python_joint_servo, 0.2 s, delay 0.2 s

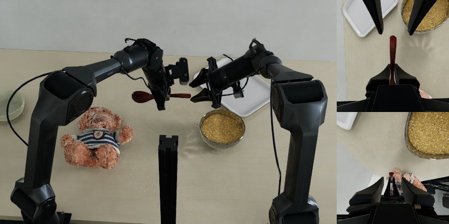R joints 13 112 -80 55 60 61, 392 -72 149, 9 72 -68, -97 -9 -22, 45. L joints -35 117 -96 0 55 49, 392 19 127, 26 -18 -95, -96 -11 -24, 9. Camera -410 -42 952, 66 4 -75, 6 -100 0
right.servo_j([0.233, 1.947, -1.400, 0.964, 1.040, 1.071])
right.gripper.move(0.045)
left.servo_j([-0.615, 2.042, -1.670, 0.007, 0.955, 0.857])
left.gripper.move(0.009)

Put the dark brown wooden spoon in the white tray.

right.servo_j([0.291, 2.024, -1.472, 0.943, 1.005, 1.093])
right.gripper.move(0.044)
left.gripper.move(0.005)
